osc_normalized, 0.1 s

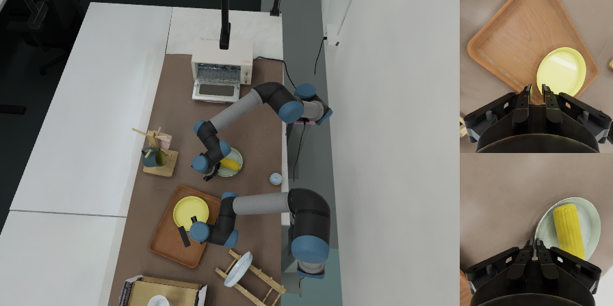R 486 105 34, -20 -26 -94, -55 -76 33, 4. L 536 438 112, 13 -25 -96, 45 -85 28, 21. Camera 365 797 1663, 3 -45 -89, -100 -7 1

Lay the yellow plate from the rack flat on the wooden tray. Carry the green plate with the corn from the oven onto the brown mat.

[-0.001, 0.002, 0.004, 0.003, -0.001, -0.004, 0.49, 0.000, 0.000, 0.000, 0.000, 0.000, 0.000, 0.50]
